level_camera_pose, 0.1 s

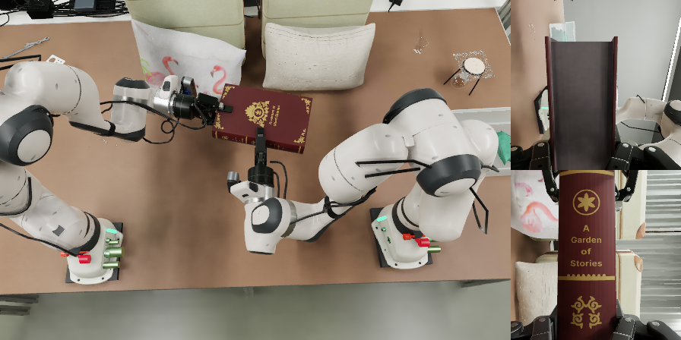R 10 956 517, 0 0 100, 0 -100 0, 52. L -84 956 588, 98 1 -19, 1 -100 3, 53. Camera 1257, 0 92 39, 100 1 0
R503739379500500600500400500052 L479739397598501481501400503053

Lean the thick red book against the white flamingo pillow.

R503739379500500600500400500012 L480740399598501481501400502013
